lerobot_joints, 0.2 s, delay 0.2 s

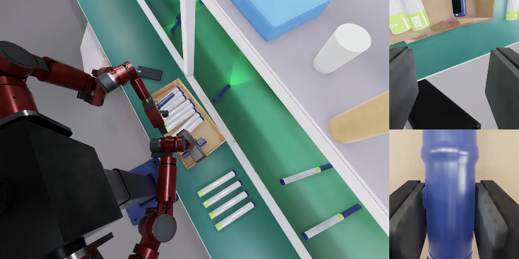R joints 157 -128 11 21 47 -73 -124, 458 -16 26, 27 3 -96, 11 -99 0, 26. L joints -115 -89 141 -119 -40 95 -69, 354 104 160, 2 -62 -79, -7 -78 62, 39. Camera 344 -169 940, 16 25 -96, 87 -49 2
{"right_j1.pos": 156.5, "right_j2.pos": -128.0, "right_j3.pos": 10.6, "right_j4.pos": 21.2, "right_j5.pos": 46.9, "right_j6.pos": -72.6, "right_j7.pos": -123.9, "right_grip.pos": 33, "left_j1.pos": -115.1, "left_j2.pos": -89.3, "left_j3.pos": 141.3, "left_j4.pos": -119.2, "left_j5.pos": -39.8, "left_j6.pos": 95.4, "left_j7.pos": -68.9, "left_grip.pos": 50}

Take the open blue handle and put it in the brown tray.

{"right_j1.pos": 156.5, "right_j2.pos": -128.1, "right_j3.pos": 10.5, "right_j4.pos": 20.8, "right_j5.pos": 47.0, "right_j6.pos": -72.4, "right_j7.pos": -124.1, "right_grip.pos": 30, "left_j1.pos": -115.1, "left_j2.pos": -89.3, "left_j3.pos": 141.3, "left_j4.pos": -119.2, "left_j5.pos": -39.8, "left_j6.pos": 95.4, "left_j7.pos": -68.9, "left_grip.pos": 48}
